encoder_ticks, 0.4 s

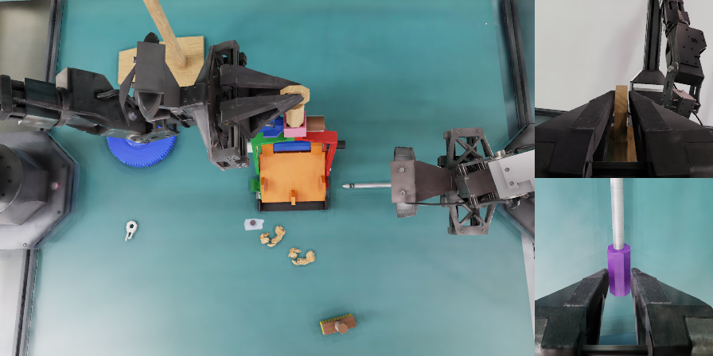R joints 11 -12 55 -11 52 16, 0 -262 54, 17 0 -99, 99 2 17, 14. L joints 10 5 45 9 -64 -10, 60 -13 288, 6 -96 26, -100 -3 9, 7. Camera -156 -7 792, 22 4 -97, 0 -100 -5
2173,1911,2673,1922,2636,2230,14,2164,2107,2559,2152,1315,1936,7

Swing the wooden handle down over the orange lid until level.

2173,1911,2673,1922,2636,2230,0,2056,2101,2575,2074,1311,2129,0
